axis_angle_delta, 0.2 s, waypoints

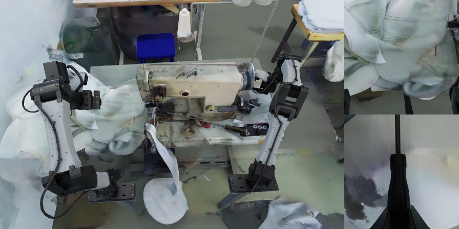R 466 -462 49, 13 25 -96, 87 -49 -1, 17. L 274 351 307, 46 -2 -89, -2 -100 1, 98. Camera -191 34 963, 51 -1 -86, -6 -100 -2

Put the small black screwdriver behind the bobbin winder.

right position: 0.2 -0.2 0.2; rotation: -0.58 -0.63 -0.51 0.6; gripper: 0.0
